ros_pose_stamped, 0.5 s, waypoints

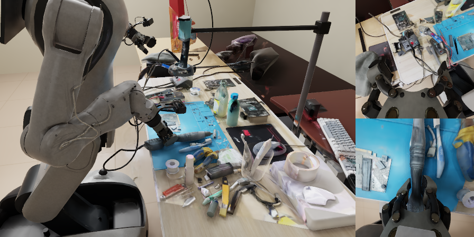R 254 -117 24, 54 7 -84, 13 -99 0, 27. L 257 450 212, 75 -30 -58, -40 -92 -3, 121. Camera 112 -942 618, 17 84 -51, 98 -20 0
right_pose: {position: {x: 0.2544, y: -0.1166, z: 0.0240}, orientation: {x: -0.956, y: -0.061, z: -0.285, w: 0.018}}
right_gripper: {position: 0.0267}
left_pose: {position: {x: 0.2567, y: 0.4502, z: 0.2118}, orientation: {x: 0.869, y: -0.187, z: 0.451, w: 0.078}}
left_gripper: {position: 0.1206}

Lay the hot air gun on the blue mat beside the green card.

right_pose: {position: {x: 0.2521, y: -0.1166, z: 0.0224}, orientation: {x: -0.957, y: -0.060, z: -0.284, w: 0.017}}
right_gripper: {position: 0.0497}
